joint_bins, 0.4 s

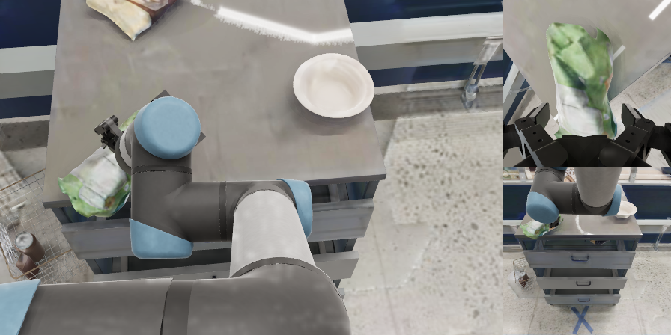R joints -186 -64 113 -161 -69 47, 640 154 89, 38 32 -87, -66 -57 -50, 85. Camera 118 16 929, 50 -7 -86, -13 -99 0

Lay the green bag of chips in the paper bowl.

135 147 119 116 125 136 255
